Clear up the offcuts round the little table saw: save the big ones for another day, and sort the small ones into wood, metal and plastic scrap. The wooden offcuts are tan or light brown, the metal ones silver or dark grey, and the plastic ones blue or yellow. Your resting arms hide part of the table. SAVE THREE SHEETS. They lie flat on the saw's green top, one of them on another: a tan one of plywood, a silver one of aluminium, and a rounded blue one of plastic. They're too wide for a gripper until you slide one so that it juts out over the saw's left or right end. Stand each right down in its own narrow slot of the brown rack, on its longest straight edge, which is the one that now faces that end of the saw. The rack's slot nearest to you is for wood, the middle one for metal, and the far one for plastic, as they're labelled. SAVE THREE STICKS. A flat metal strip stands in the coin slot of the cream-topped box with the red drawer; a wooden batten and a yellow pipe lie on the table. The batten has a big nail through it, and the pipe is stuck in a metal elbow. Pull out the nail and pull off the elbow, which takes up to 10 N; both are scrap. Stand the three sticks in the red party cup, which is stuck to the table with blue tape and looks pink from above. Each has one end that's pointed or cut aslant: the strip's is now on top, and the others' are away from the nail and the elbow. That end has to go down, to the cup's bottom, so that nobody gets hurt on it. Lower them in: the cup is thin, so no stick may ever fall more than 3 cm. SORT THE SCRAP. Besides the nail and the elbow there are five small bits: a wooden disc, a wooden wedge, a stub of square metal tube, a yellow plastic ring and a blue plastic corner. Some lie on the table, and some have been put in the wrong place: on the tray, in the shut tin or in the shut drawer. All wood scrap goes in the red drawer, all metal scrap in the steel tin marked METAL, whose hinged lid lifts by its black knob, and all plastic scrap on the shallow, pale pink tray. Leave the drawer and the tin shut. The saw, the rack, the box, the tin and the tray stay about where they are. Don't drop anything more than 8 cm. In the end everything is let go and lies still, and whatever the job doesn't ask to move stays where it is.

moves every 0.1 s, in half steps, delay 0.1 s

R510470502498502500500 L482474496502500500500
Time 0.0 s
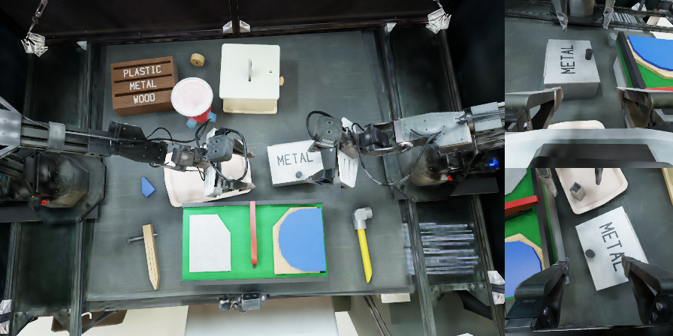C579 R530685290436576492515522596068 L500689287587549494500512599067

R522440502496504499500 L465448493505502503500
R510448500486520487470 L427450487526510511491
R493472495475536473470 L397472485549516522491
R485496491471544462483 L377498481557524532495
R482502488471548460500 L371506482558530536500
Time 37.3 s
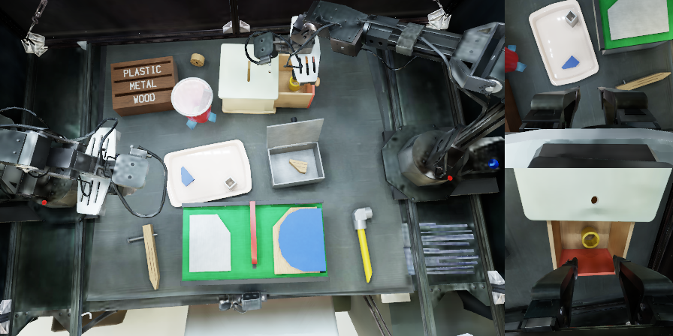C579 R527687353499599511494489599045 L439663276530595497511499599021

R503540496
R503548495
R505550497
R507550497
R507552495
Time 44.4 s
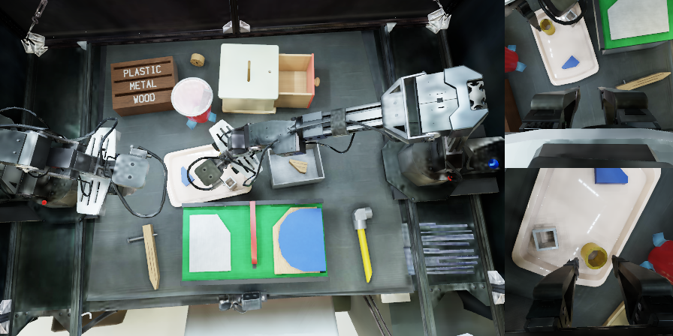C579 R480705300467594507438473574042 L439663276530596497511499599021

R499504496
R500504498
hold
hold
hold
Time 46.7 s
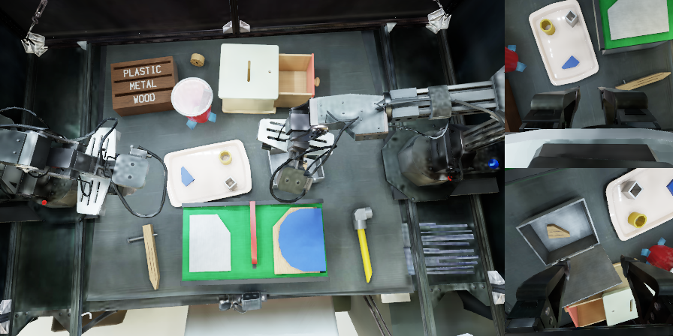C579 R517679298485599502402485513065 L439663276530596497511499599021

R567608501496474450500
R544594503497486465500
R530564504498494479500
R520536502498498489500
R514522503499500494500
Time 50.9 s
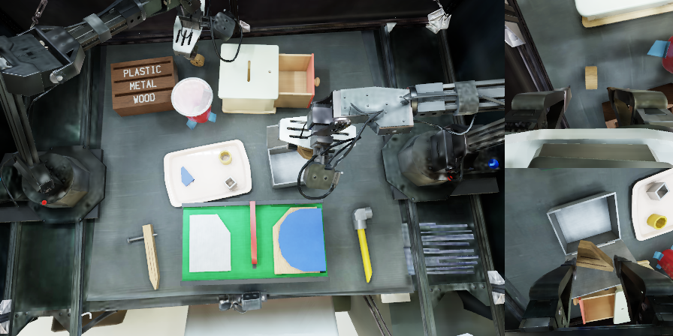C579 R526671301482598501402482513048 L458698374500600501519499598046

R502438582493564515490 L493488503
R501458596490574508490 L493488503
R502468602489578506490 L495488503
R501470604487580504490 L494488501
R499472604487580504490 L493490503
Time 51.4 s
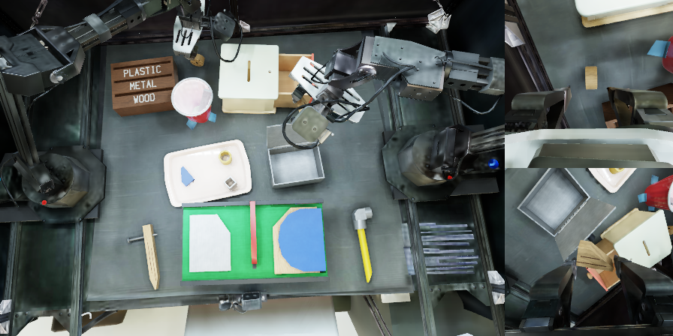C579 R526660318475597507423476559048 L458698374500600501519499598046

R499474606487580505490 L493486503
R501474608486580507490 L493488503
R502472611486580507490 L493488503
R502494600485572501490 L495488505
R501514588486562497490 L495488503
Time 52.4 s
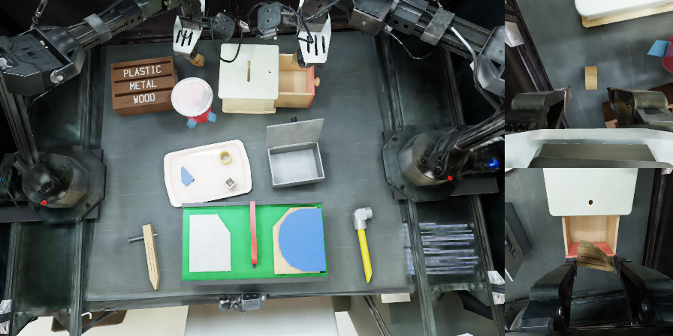C579 R527673351496600503500497600048 L458698374499600501519499598046

R512568502490504488490 L495486505
R510536502497502495490 L493486503
R510520502 L493486503
R508512502 L493486503
R510510502 L493486503
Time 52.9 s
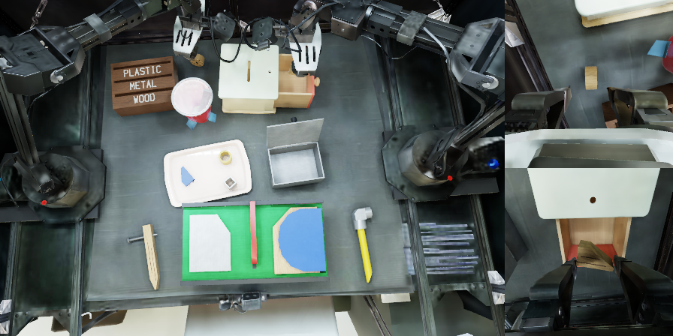C579 R527680351499600501501499600048 L458698374499600501519499598046

R510508502 L493488503
R510510502 L495486503
R510510502 L493486503
R510510502 L494486501
R508508502 L493486503
R510510502 L493486503
R508506502 L495486503
R505506503 L493486503
R508506502 L493486503
R505506503 L493486503
R505504503 L493486503
R506506501 L493484503
R506506501 L493486503
R505504503 L495486503
R506504501 L493488503
R505504503 L496488501
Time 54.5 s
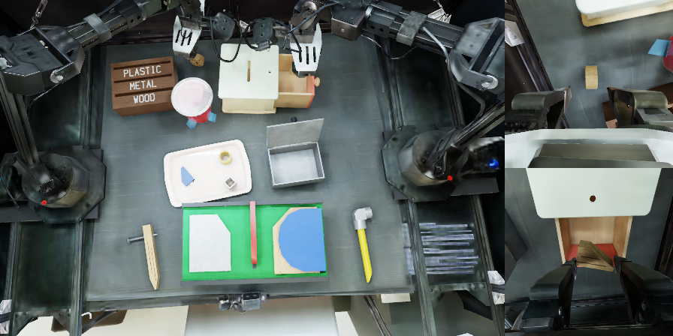C579 R527681351500600500502500600048 L457699374499600501519499598046

R504504501 L498486502
R504504501 L500486502
R504504501 L500486502
R506506501 L500484500
R506504501 L500484502
R508530502 L504496499
R511554504498502500490 L507510495
R512578502 L507526493
R508592502 L505536495498498500500
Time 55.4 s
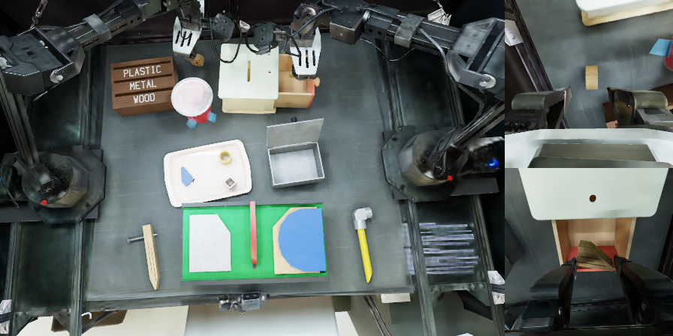C579 R528686352500600500502500600048 L457700374500600501519499598046

R506592499 L503544496498496500500
R505590497 L503544495
R507568497 L503536495500496500500
R505552495 L503530495
R505530497498500498514 L503516495500496500460
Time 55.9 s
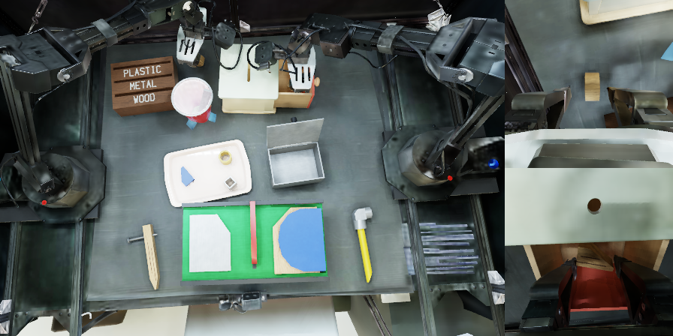C579 R528703352500600500503500600048 L457708374500600501518499598046

R503514496498500498508 L501508494498498500460
R507506497498500498505 L501502496498498500469
R507504497 L503500495500500500484
R504506499 L503500495500500500484
R507506497 L503500495500500500484
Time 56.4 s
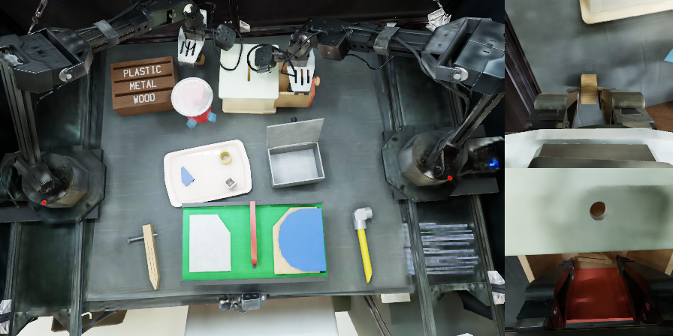C579 R528705352500600500503500600054 L457710374500600501517499599017

R502474502500500500500 L505468497
R497442504502500502500 L508436502503500496490
R495404505 L514406491508502491490
R493378505 L518384479513504486490
R493374496504502509500 L534372452522508474490
R493378486506502511500 L548374426527514465490
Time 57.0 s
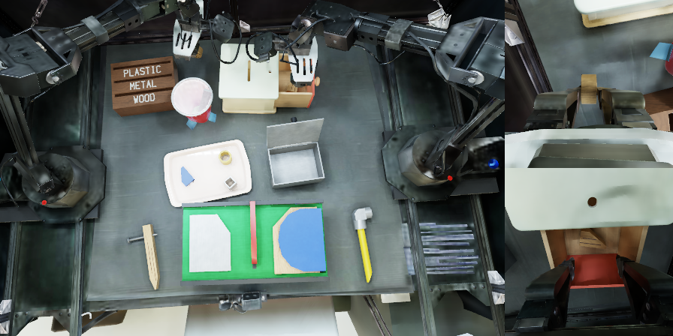C579 R528691352500600500503500600054 L458697372503600504518495598017

R490402459514512529512 L564382407534518454490
R489424433521520547512 L568390393537522448490
R487442414520522561507 L573408380534524444490
R486450409519522569500 L572422374533524439490
R485454411510522573500 L575430370529526438490
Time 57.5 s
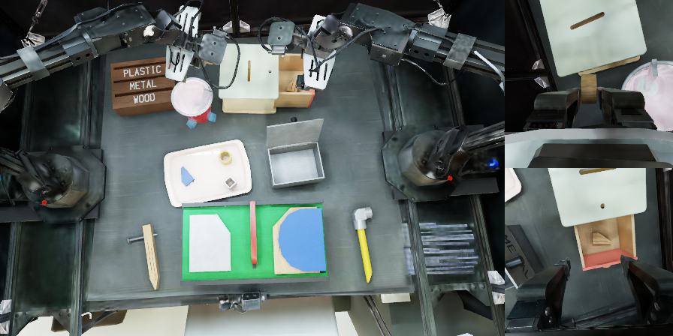C579 R526673341472595515519491598065 L471676352539589525525463590017

R485454411503518576500 L575430368525526436490
R487454412495514575500 L575432368521526437490
R487454412489512575500 L575430368517526436490
R488456410479506573500 L573432368513526437490
R486454407475500573500 L572432368511526437490
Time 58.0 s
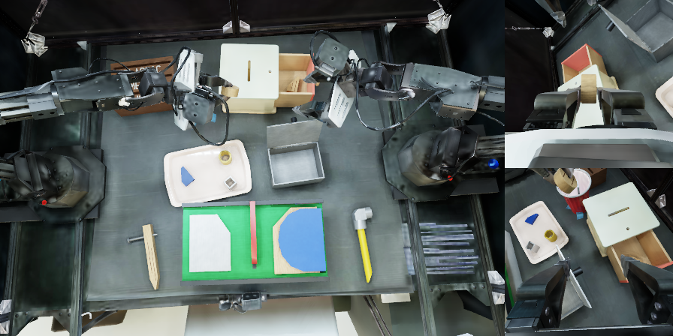C579 R522660320423560520534513593065 L490660322582551525517435574017

R488454410466498567500 L570436367506526440490
R486456407461492564500 L568438367504526442490
R486458405456488558500 L565444380500522447490
R488460406452482556500 L558448393500520451490
R488466416456480544500 L542464425497514465490
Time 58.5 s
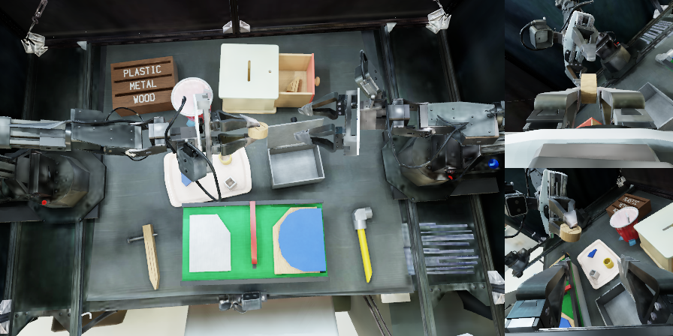C579 R519648300402518504514557581065 L504646295599510510501428569017

R489470422462480537500 L527474448496510477490
R481482451479486522500 L516484473496504487490
R475490473492492511500 L509490485497502493490
R481500494 L508494489
R486500497 L506494491
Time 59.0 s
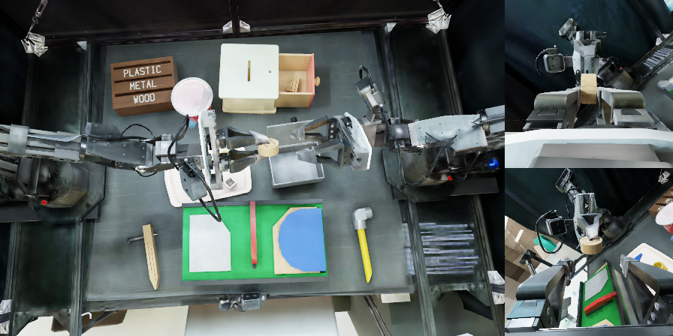C579 R516643290400500494496571570065 L507644290600501507496428570017

R492502498 L505494493
R494502499 L505494493
R494500499 L506494491
R494502499 L505494493
R494502499 L505494493
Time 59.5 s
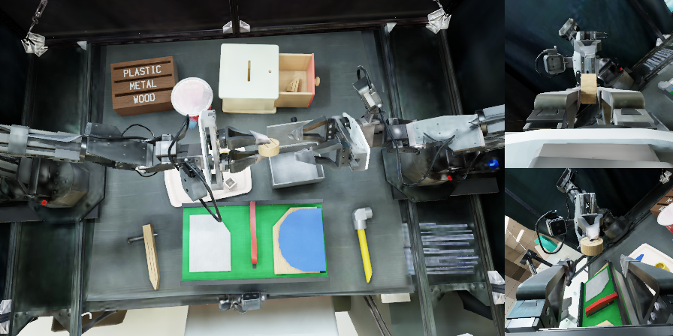C579 R516643290400500493496571570065 L507643289600501507496429570017

R494502499 L505498493
R494502499 L504498493
R494502499 L504498493
R494502499 L503498495
R494502499 L503498495
R495502497 L503498495
R494502499 L503498495
R494502499 L503498495
R495504497 L503500495
R494502499 L503500495
R494502499 L503500496
R494502499 L503496496
R494502499 L503496495
R494502499 L503498495
R479500494502500500500 L503498495
R465498491504502503500 L503498495
R457498489 L503498495
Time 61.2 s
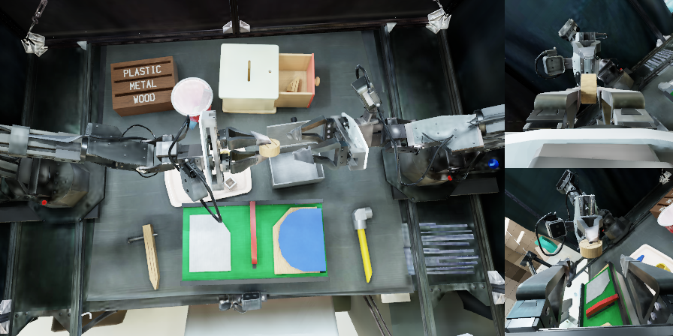C579 R514643290400500495496572570066 L507643289600500507496429570017

R459498490 L503500496
R465500493
R471500494 L501502496
R477500493
R481500494
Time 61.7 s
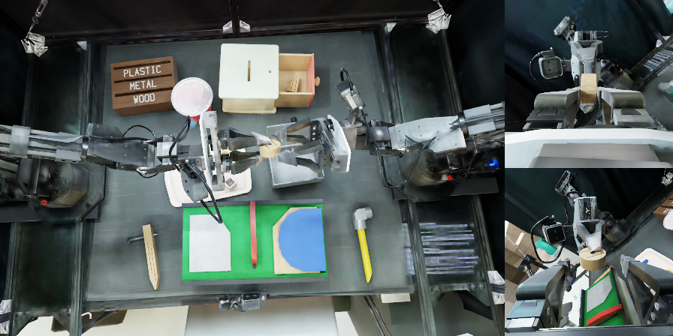C579 R508642289400499495496572570066 L508643289600500506496429570017

R481500494
R479502494
R478502496
R482502496
R490500498502500500460
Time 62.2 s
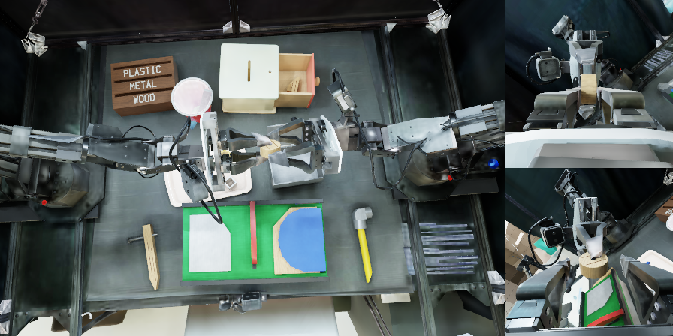C579 R504642289400499495496571570066 L508643289600500506496429570017

R494502499502500500460
R494500499502500502460
R494504499502500500464 L500496500
R496504501502500500464
R496504501502500498464
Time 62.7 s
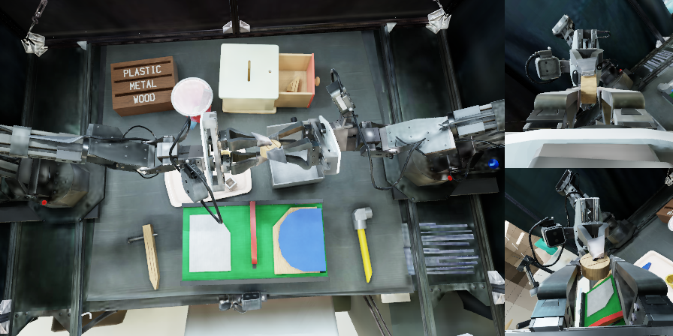C579 R504642288400499495495571570037 L508643289600500506496429570017

R496506501
R494504501
R494504499
R496506501
R494506499
R494502499
R496502501
R494502501
R496504501
R494502499
R494502499
R494504499
R496504501
R494504501
R494502501
R496504501
R494504499 L500500498500500500526
R494504499 L500498500500500500526
R496502501 L500500502500500500520
R496502501
R496502501 L498504502
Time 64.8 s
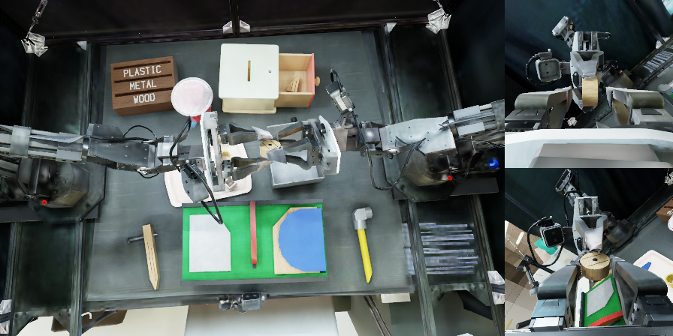C579 R504642288400499494495571570036 L508643288600500506496429570041

R496502501
R496502499 L498506500
R507508505504500499490 L465510499
R518514510505502497490 L433518501499498504500
R526528542520510482490 L422516501
R527540571535516470490 L433514499
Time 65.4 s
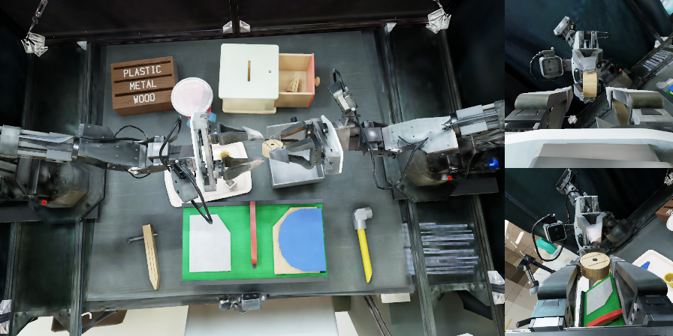C579 R505643289400501495497570571036 L502643289600500506496429570041

R525552599544520456490 L458514496
R527560611548520446490 L478512496
R526562615547516438490 L489514496
R526562615544514433490 L491516496
R528560616537508430490 L493514496
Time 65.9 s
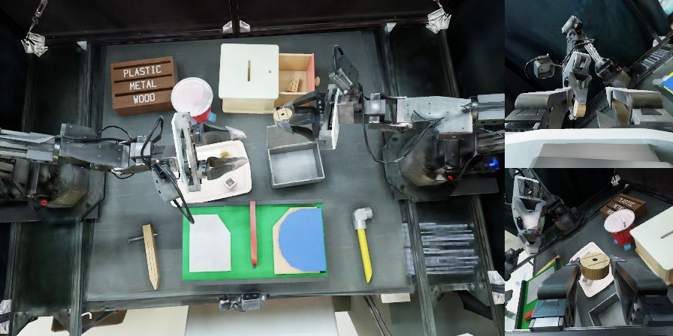C579 R512656313410540516531535588036 L496643289600500507495429570041

R530564616531504427490 L492514498
R530564614517500424490 L492514498
R529558608509498422490 L493514496
R531558608503492423490 L492514498
R532558606497488424490 L494516499
